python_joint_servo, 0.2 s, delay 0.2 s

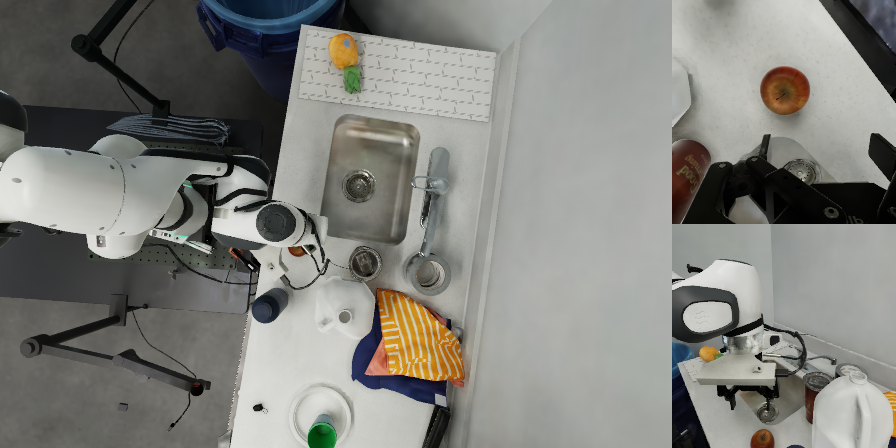R joints 1 -15 -8 -165 -4 149 -47, 347 -38 119, -1 1 -100, -69 73 1, 87. Camera 468 -71 1131, -2 6 -100, 100 7 -1
arm.servo_j([0.017, -0.263, -0.142, -2.871, -0.065, 2.606, -0.815])
arm.gripper.move(0.087)

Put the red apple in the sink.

arm.servo_j([-0.009, -0.273, -0.212, -2.866, -0.116, 2.604, -1.019])
arm.gripper.move(0.088)
